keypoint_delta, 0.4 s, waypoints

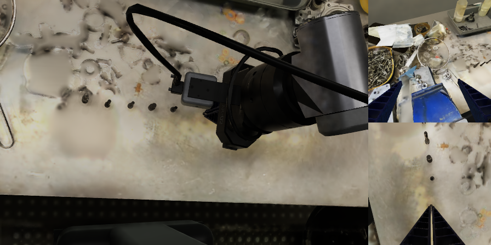R 221 678 103, -26 97 -1, 15 5 99, 5. L -226 488 78, 27 58 77, 94 2 -35, 103. Camera 716, 25 96 12, 97 -26 0

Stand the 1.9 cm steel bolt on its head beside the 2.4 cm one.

R525513499451480509449480498
